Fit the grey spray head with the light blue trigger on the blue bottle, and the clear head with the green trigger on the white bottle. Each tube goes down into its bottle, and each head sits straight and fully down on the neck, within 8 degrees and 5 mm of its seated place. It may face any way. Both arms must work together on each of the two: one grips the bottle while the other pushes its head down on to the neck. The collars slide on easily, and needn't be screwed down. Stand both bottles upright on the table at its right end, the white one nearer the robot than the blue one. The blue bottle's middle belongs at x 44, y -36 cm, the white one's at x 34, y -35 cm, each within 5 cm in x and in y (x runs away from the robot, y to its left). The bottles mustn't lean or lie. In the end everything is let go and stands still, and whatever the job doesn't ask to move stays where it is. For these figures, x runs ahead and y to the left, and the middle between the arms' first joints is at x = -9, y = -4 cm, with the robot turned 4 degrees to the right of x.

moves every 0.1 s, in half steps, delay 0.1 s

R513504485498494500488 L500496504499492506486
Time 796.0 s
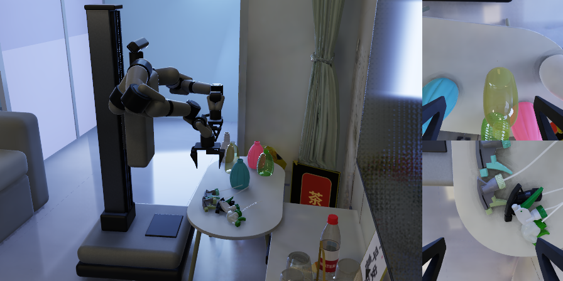C520 R500675645503600500600497492089e440589595 L508674731501600495508504600090e453619800

R521512470498488502488 L499492506499484512485
R546524433494472503494 L500488516498464524482e507440509
R567528409490460501500 L501482526499450532491e507422509
R578540390486450501500 L508474539495442535495
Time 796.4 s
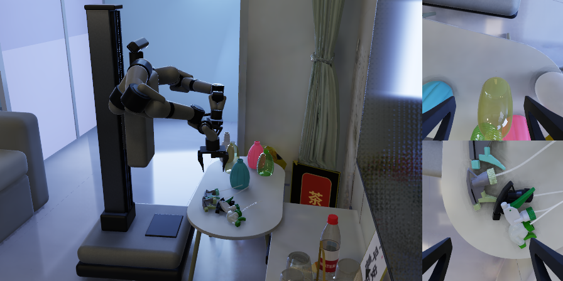C520 R510679635504600498599497513077e441589595 L506673733485599492485505599064e453612801

R576548396486442501500 L508476545491440535500
R562566416488434501500 L504486558485438536500
R550578433488430501500 L502488564481438536500
R536580456492438499500 L501494576479438534500
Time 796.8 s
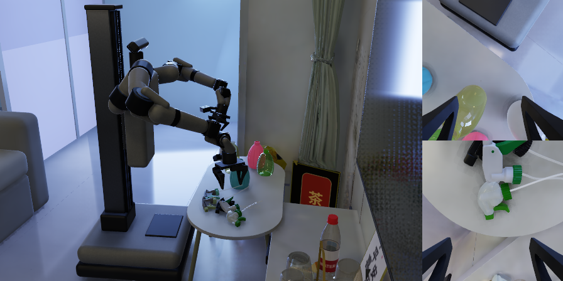C520 R524686617508599490586498551077e444593596 L507668741470592476450507586064e452599802

R528578475494446497500 L498502579475438535500
R512560495498464498500 L498504583473438529500
R502542504500484500500 L502506582470438525500
R498520504 L502510582466438521500
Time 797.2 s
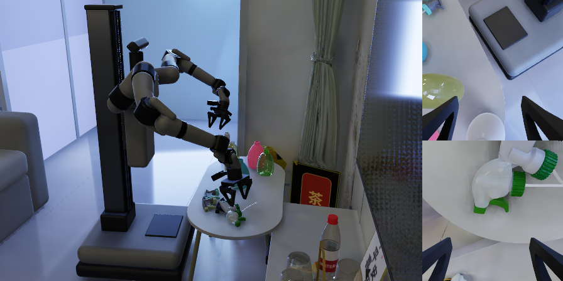C520 R530698611514598488565500576077e450601597 L507668758469575441414504551064e449588802

R498510504 L504516580464438518500
R496508500 L503522574463438512500
R496508500 L505524570461438508500
R496508500 L508530562460438504500
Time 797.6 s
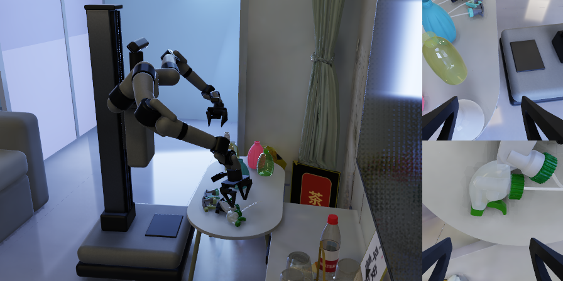C520 R530698611515598489564499577077e450602598 L508671773495552415400504509064e448591802

R494508503 L507536556460438502500
R496508502 L504546538457440496500
R498506502 L503550530459440492500
L506550516465448491500
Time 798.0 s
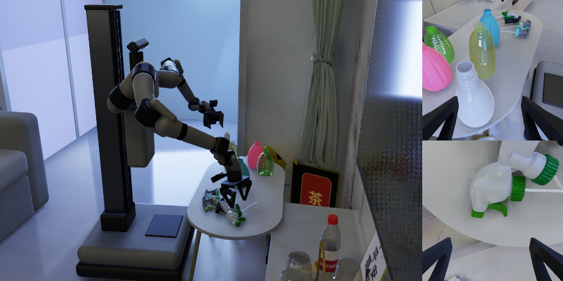C520 R530699611515598489564499576077e450602598 L510677781529529409405503470064e446600803

Re504492504 L511546507469454491500
Re504492504 L512526501481470492500
L508516497490482497500
R508490501 L506506499498492498500
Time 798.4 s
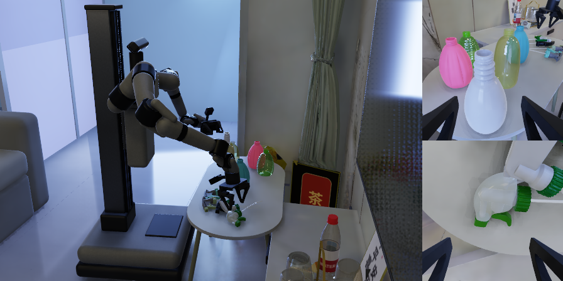C520 R528701611513599489564500577077e451602598 L511684782554511417416499445064e444612803

R502494500 L504500502
hold
hold
hold
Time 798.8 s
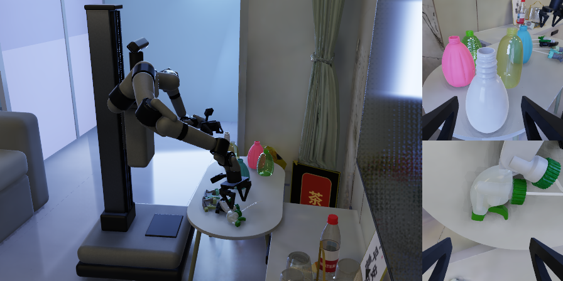C520 R529700611514598489564499577077e451602598 L512684782555510417417500444064e443613803

R498502498
hold
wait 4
R500510498 L508500495
R500518496500504502500 L513500491
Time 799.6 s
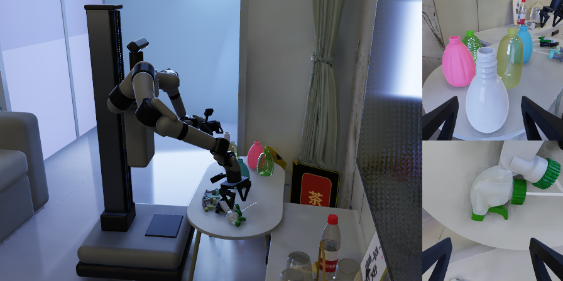C520 R529700611514598489564499576077e451603598 L512685782556510418417500444064e444613803

R501536492500506502500 L524500478
R507550489500506500500 L533500469
R503562492 L538500458
R504562498 L541498450
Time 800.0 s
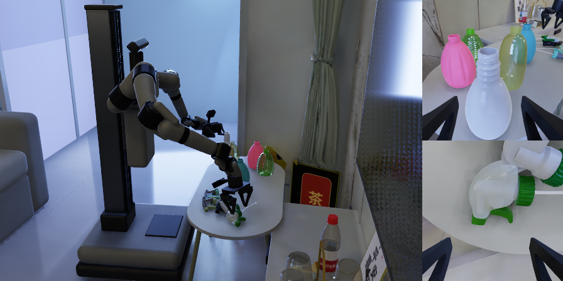C520 R531706609514598488567499574077e453606599 L515686778556511418418499443064e444614802

R506548501 L537496452
R504536504 L532496459
R500524504 L525496469
R500516502 L522496476
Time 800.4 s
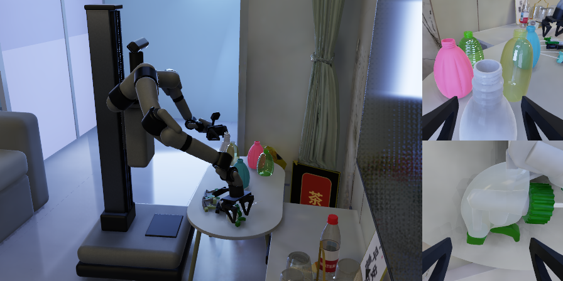C520 R532714608514598488568499574077e455612602 L522687769556511418417499444064e445616802

R498510502 L517496484
R498506502 L513496489
R498504504 L509494493
R498504502 L506494495
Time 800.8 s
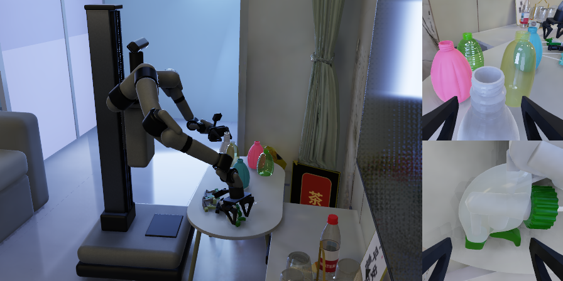C520 R532715608514598488568499574077e456612602 L523687767556511418417499444064e446617801

R498504502 L506494497
R498504502 L504494498
R498502502500500500462 L504494498500502500460
R500500500500502500462 L504494498500502500460
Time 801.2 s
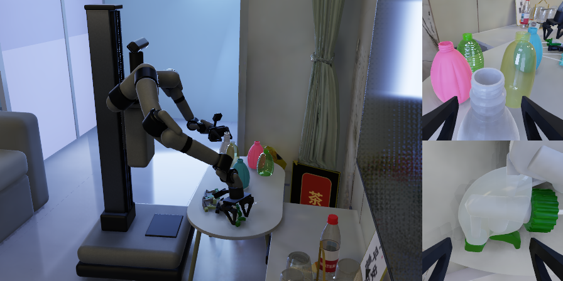C520 R532716608514598489567499574064e456613602 L523687767556510418417499444050e446617801

R500500500500502500476 L504496500500502500469
R500500498500500500486 L502498500500500500480
R500500500500500500486 L500498498500502500480
R500500500500502500486 L500498498500502500480
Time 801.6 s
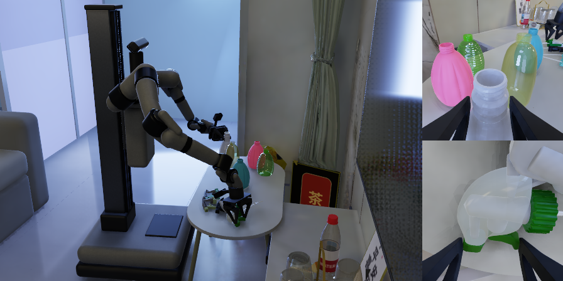C520 R532716608514598489567499574055e456613602 L524687767556510418417499444040e446617801

hold
hold
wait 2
R504498496498500498490 L500492502
R507496491496500496490 L500484502
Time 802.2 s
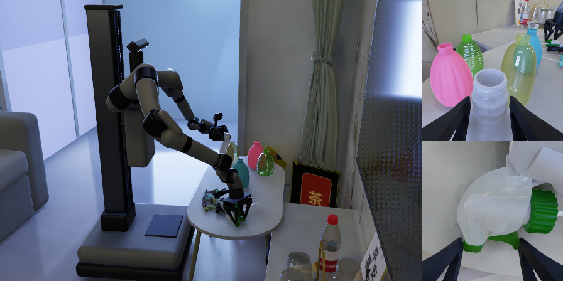C520 R532716608514598489568499574055e456613602 L524686766555511417417499444040e446615802

R513488485489500491490 L491466495
R520480482487498487490 L481454488500502500490
R516458480491502489490 L459448472500506500490
R514440479495508492490 L446446459500510500490
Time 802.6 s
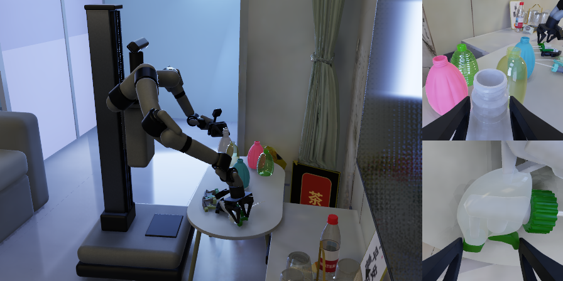C520 R534713607520597483568499573055e454610601 L520677763553510415415499447040e446607803

R513400485507524493490 L438450438500514502490
R507378493518540494490 L441456429502512502490
R502360500524550496490 L452462416500512500490
R498354500526558497490 L459468410500512500490
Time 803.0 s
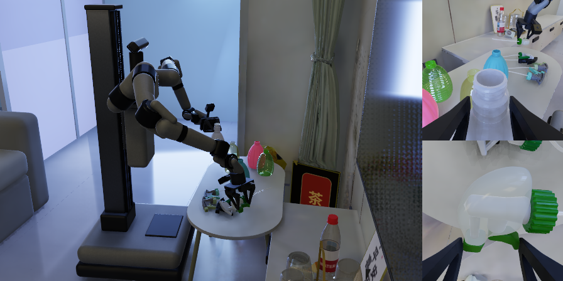C520 R535693608518598491584489553055e449600597 L508668748543510410410499457040e445596803

R493352513528558503490 L469476405500512500490
R490354521529558507490 L474482400500512500490
R485358534529556511490 L488488397500510502490
R482360542530554515490 L493490390498510502490
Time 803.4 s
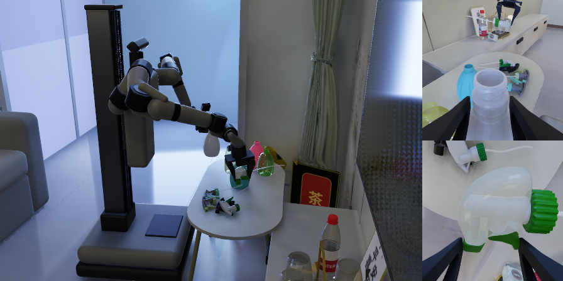C520 R532666614512599507599488511055e442586595 L503664728534512407406499466040e445595802

R481366552532552521490 L503492389496510500490
R480368558535552525490 L511494388496510498490
R475376571537550529490 L521496389496510498490
R472382579539548532490 L525498389496510498490
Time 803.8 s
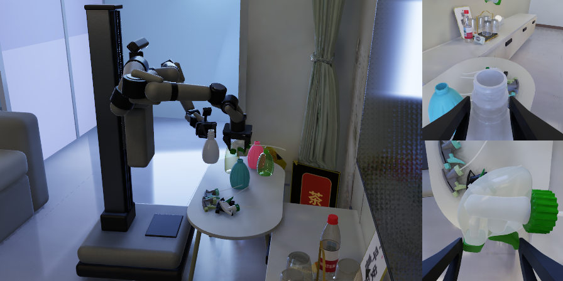C520 R527641624500596529595509470055e440578597 L504665706526512404403498474039e448606801

R471394591542542536490 L534502392496510498490
R471400593544538538490 L540504392496512498490
R471414591544536542490 L545510401498512500490
R469422593546532544490 L547516407498510500490
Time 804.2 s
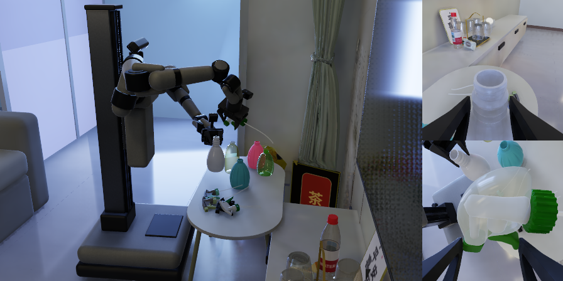C520 R520622642488580559575546453055e443574599 L511667686518512402402497482039e453624796

R469436593549528547490 L540510432496508498490
R469446591549524547490 L530506453496506498490
R474462587547520548490 L514504479e516510482
R474476583549516551490e521506512 L505502493e510498495
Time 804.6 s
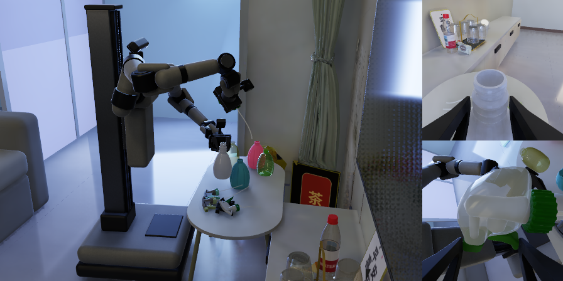C520 R513609662479547586545582465055e448575601 L518668676514510401401498486039e457634789

R477488577551512551490e518502516
R481492570549510547490
R492488557539506532490 L500504500
R494508539529504525490 L500504500
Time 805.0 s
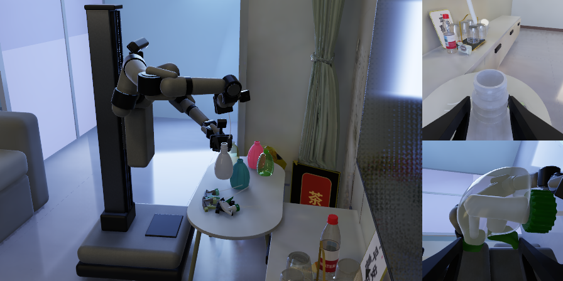C520 R508607676476506597510599496055e452578603 L518668676513510401401499487039e458634788

R500514520513502513490
R499518508 L498504500
R502512502 L500504500
R502506500
